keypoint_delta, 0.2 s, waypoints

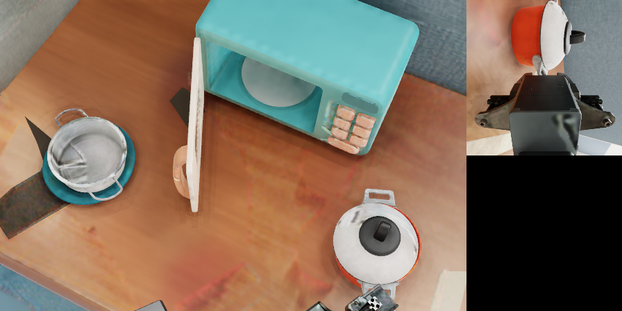R 136 719 158, 74 34 58, 27 -94 21, 27. Camera 768, 0 91 41, 100 0 0

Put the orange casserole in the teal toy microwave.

R505505506502491504497507500
